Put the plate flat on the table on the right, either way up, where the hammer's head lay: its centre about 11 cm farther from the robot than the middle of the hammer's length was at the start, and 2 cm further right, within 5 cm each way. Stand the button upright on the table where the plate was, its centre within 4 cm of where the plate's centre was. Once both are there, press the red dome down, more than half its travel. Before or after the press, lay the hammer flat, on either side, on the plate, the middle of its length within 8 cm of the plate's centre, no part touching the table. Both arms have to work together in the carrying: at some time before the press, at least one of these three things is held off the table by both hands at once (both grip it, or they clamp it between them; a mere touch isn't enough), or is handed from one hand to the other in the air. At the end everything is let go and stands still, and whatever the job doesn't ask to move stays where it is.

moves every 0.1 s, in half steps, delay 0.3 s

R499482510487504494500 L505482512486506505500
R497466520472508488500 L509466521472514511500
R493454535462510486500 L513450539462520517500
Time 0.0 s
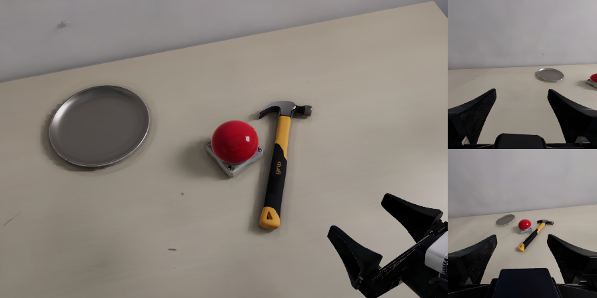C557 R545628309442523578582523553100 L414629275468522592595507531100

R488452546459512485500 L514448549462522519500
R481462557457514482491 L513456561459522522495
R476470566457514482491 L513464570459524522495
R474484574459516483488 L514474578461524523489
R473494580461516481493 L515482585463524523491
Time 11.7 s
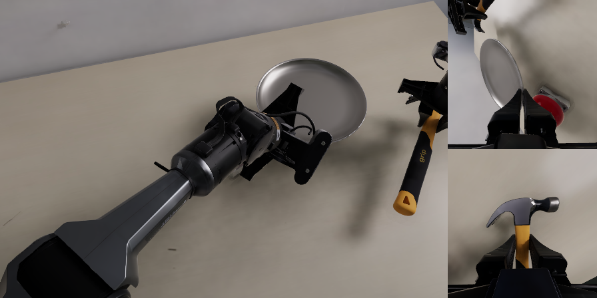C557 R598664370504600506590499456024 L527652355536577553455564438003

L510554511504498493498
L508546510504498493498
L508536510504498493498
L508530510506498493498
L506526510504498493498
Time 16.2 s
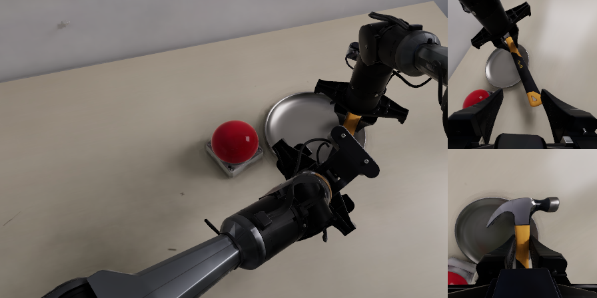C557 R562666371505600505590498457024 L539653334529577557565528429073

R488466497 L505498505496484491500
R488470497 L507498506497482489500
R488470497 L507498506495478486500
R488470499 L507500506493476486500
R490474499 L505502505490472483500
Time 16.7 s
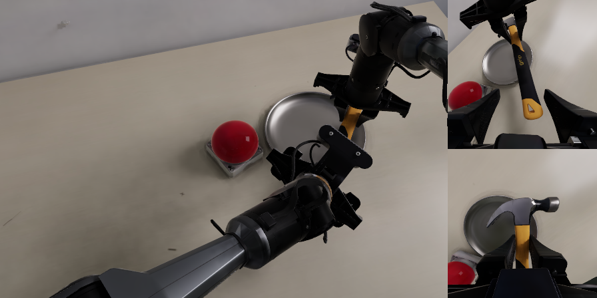C557 R560661370505600505590497457024 L540656335527578557577517439086

R489480501 L504502507489466480500
R489484501 L503498505492476483500
R489486501 L501494502496486491500
R489486501 L502490501501496498460
R489486501 L502490501502500501460
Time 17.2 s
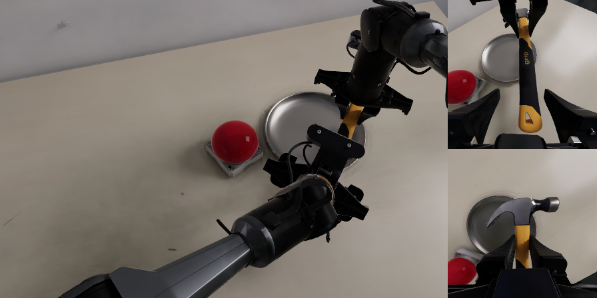C557 R560658370506600505590497457024 L541658336526579556589504454086

R491488502 L502490501502500501460
R496492501 L502490501502500501460
L502490501502500501461
L497492503500498500470
L497494503500498500470
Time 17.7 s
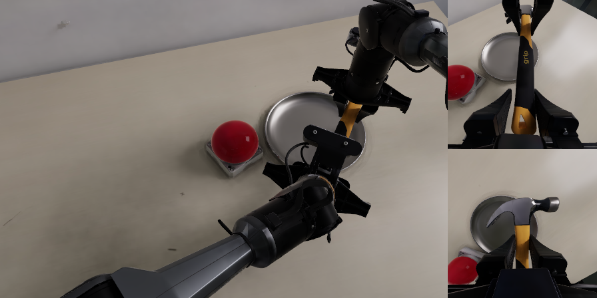C557 R559657370505600506590498456024 L541658335526579556590501457036

L497494503500498500470
L497496503
L497496503
R502504501 L497498503
R502504501 L499498504
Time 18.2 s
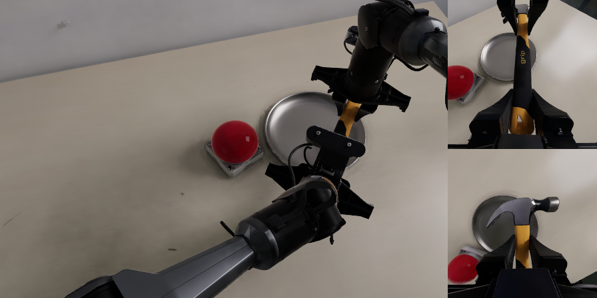C557 R558656370505600506590498457024 L542658335526579556590501457031

L499498504
L499498504
L497498503
hold
hold
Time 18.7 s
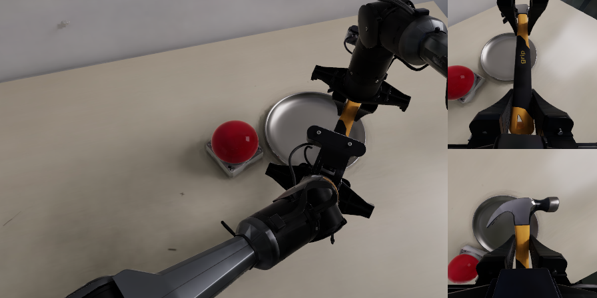C557 R558656370505600507590498457024 L542658335525579556591501457031

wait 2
R487510517 L484506521
R474516535 L471514538
R464534550 L461532552
R463544552 L461542554
R467548545 L467544547
R480548530 L477544531
R490544516 L487540517
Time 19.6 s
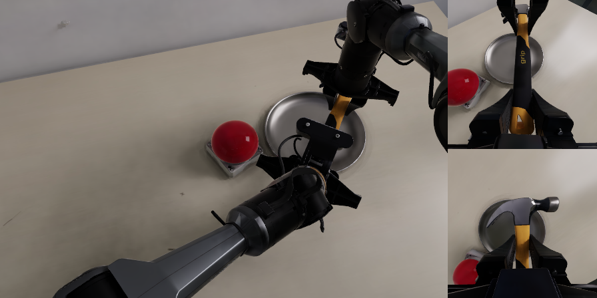C557 R554659376504600507590499457024 L538661341525579556590502457031

R494540507 L493536511
R497534505 L496532507
R498528506 L496526507
R499522504 L497520505
R501520502 L499518504
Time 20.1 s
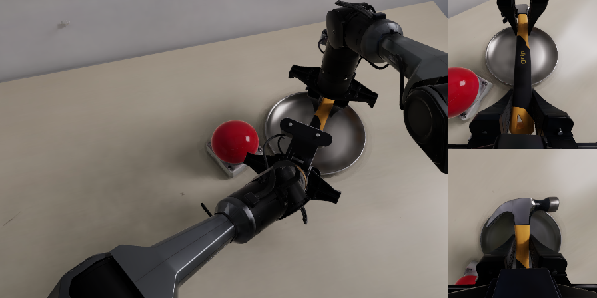C557 R551668381504600506590499457024 L534669346525579556590502457031

R502520501 L499518502
R502522499 L499518502
R503524497 L500520500
R503520497501500498529 L500516500501498496532
R503514495499500498529 L500510500501498496532
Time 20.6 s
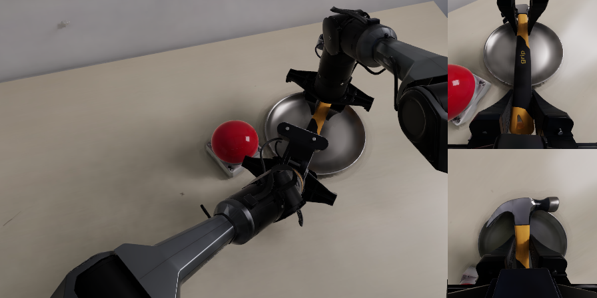C557 R550671382504600506590499457024 L533673346525579556590502457031

R505508497499500498523 L502506501501500498527
R502508499501498498505 L508506492502504501507
R502508499 L516506486502508501500
R501508498 L514506487502506501500
R501506498 L511506489
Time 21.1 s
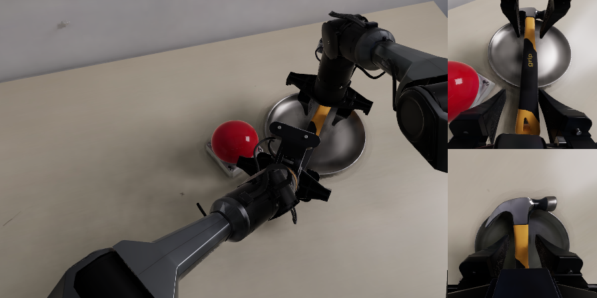C557 R550673381504600506589499455052 L531674348524579557592500461062

R501504498 L508502492
L505500495
hold
hold
hold
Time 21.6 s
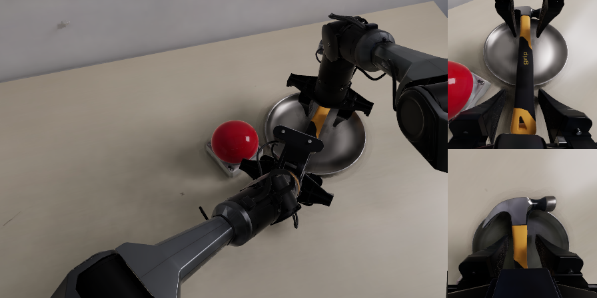C557 R551674381505600506589498455052 L533675347525578557591501458062

R501464498 L498468499493500502500
R503428495 L498434499488500505500
R518424478 L496410501486500507500
R532432465 L493396502486500505500
R543452454 L484402504488500505500
R552480444 L456430511488500505529
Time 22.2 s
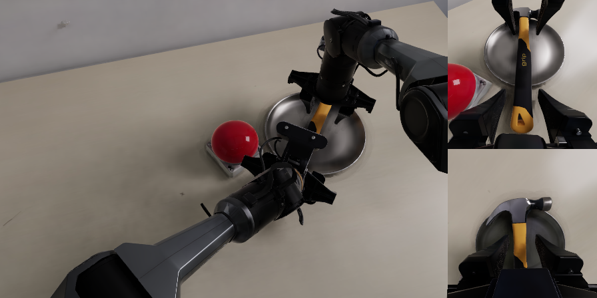C557 R551669381505600507590499456052 L533670346524581554591502458062

R553496440 L432454515486500507529
R550502445 L422470521486498505516
R548504451499500502474 L413492522486498507511
R547504455501498502474 L414508519486500507510
R544506458501500502486 L421516516486500505505
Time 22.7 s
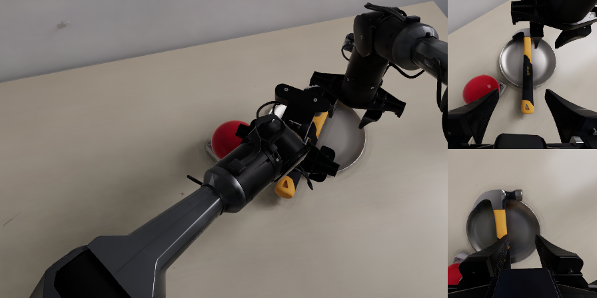C557 R560662370506600506590498456052 L528654349522584549590501457090

R533504469 L439514511489500503500
R523502477501500502473 L452510508489500501500
R515500483501500502473 L461506506491502502500
R512500485501500502487 L464504505491502502500
R511500489 L466504503493500502500
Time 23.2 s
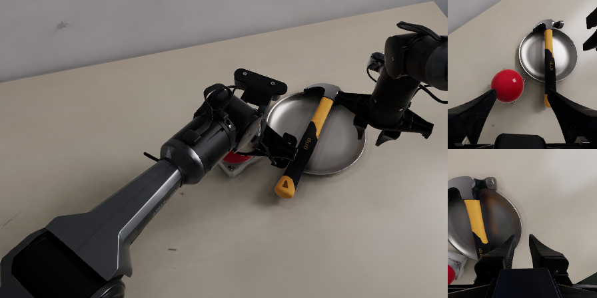C557 R569663361505600506590498456020 L513654353518588543591502458099

R509500490 L470504502493500502500
R508500492 L477504500494500500500
R506500493 L479504501494500500500
R506500493 L479504501494500500500
R506498493 L477504500494500500500
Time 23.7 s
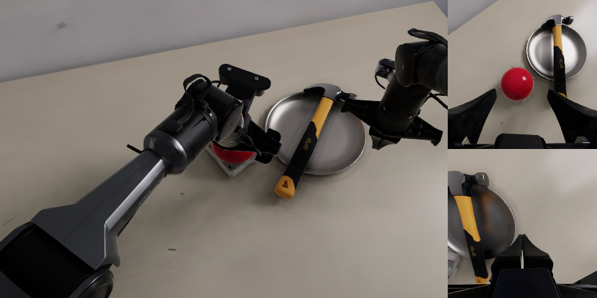C557 R572663358505600506590498457000 L507655355517590541591502458099

R503498495 L482504499494500500500
L488504497
L493502496
L495502495
L495502495
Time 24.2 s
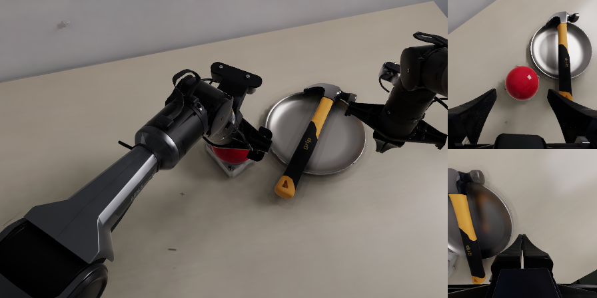C557 R573664357505600506590498457000 L503655356517590540591502458099

L497502495
L497500497
hold
hold
hold
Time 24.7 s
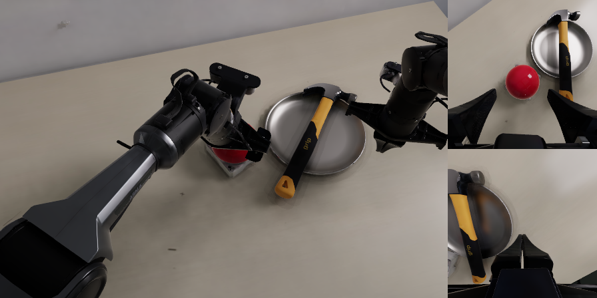C557 R573663357505600506590499457000 L503656355517591538591501458099

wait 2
L507524512
L514552524
L512554524
L512564524
L514560524
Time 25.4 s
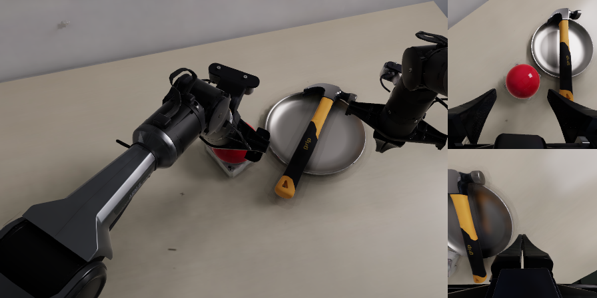C557 R573663357504600506590499456000 L503657356517591538591501458099

L516552527
L511536520
L507520512
L504508509
L504504507502500499460
